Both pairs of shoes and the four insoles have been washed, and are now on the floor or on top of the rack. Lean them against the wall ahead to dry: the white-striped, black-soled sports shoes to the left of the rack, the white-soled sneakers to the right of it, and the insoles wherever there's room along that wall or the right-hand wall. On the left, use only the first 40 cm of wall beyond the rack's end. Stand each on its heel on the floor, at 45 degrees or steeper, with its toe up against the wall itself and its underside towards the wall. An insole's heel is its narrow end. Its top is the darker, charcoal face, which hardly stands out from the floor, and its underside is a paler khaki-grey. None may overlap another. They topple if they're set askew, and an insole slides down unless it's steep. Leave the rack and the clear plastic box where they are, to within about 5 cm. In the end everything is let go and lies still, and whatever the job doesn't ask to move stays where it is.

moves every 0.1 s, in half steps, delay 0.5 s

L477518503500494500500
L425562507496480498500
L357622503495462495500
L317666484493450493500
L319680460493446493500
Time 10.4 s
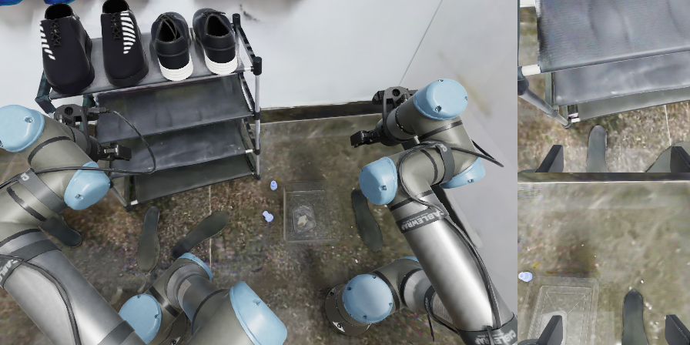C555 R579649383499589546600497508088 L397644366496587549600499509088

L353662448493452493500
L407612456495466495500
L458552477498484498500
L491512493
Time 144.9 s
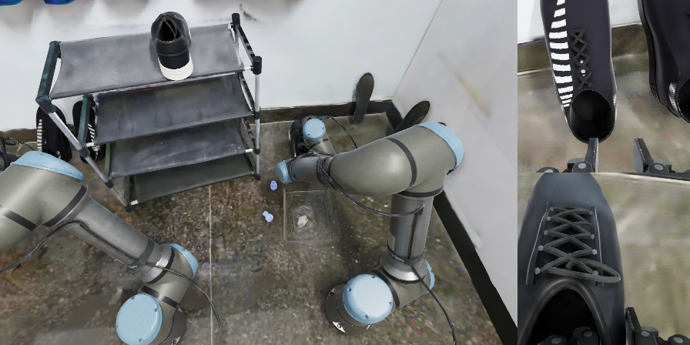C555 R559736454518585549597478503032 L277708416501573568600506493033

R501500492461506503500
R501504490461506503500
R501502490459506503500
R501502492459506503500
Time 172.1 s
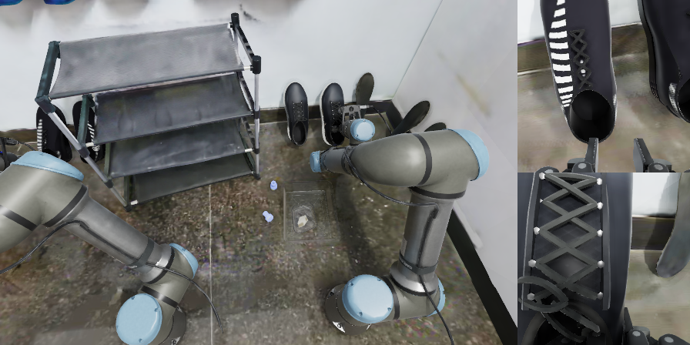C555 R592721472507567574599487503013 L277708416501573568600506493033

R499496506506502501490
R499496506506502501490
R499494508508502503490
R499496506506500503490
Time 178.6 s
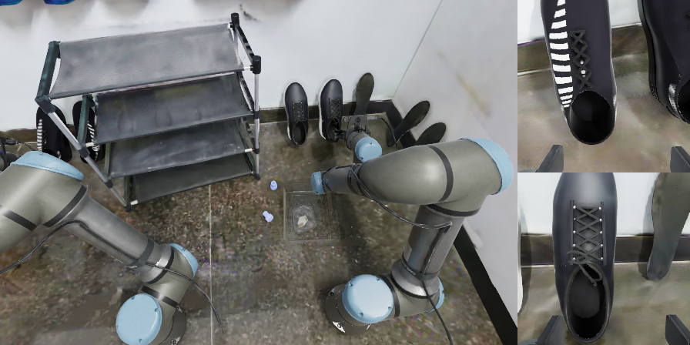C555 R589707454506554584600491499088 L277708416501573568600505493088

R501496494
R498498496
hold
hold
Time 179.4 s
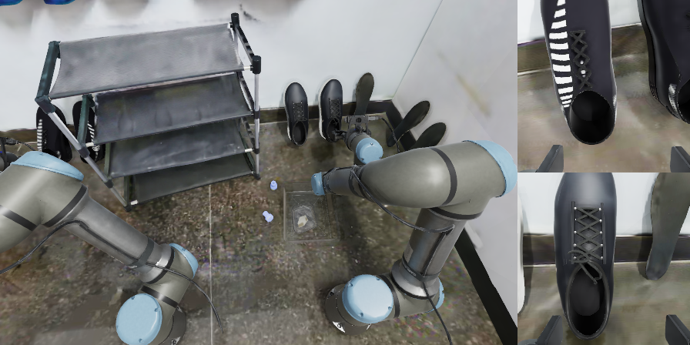C555 R589706452506554584600491499088 L277708416501573568600505493088

hold
hold
hold
hold
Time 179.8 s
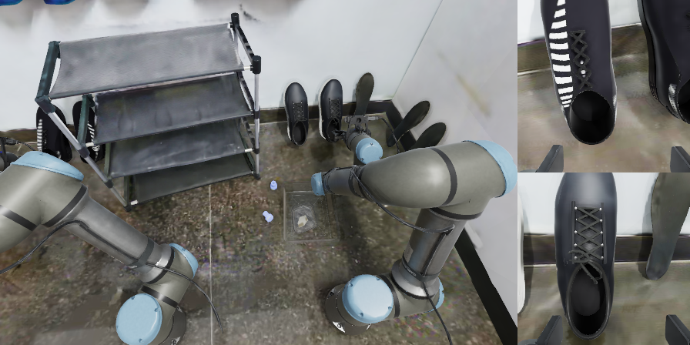C555 R589706452506554584600491498088 L277708416501573568600505493088

hold
hold
hold
hold
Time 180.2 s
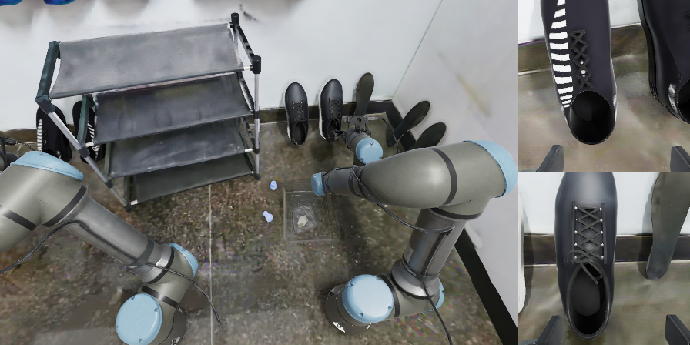C555 R589706452506554584600491498088 L277708416501573568600505493088

done
